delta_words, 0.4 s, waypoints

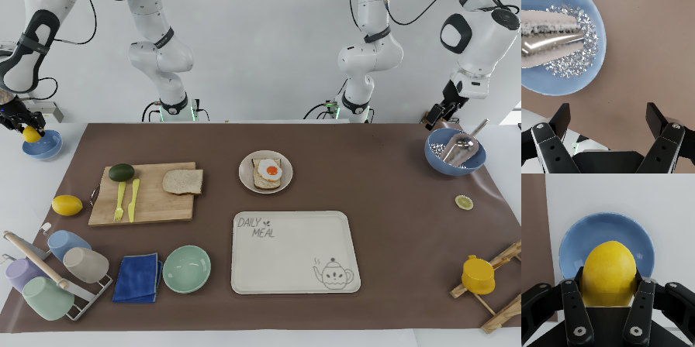R -821 790 760, 0 100 0, -100 0 -7, 53. L 587 682 713, 0 100 0, -85 0 -52, 84. Camera 889, 1 80 60, 100 -1 0

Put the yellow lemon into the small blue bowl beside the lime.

R left 1 down 45 tipaway 0 close 40 L tipaway 0 open 1
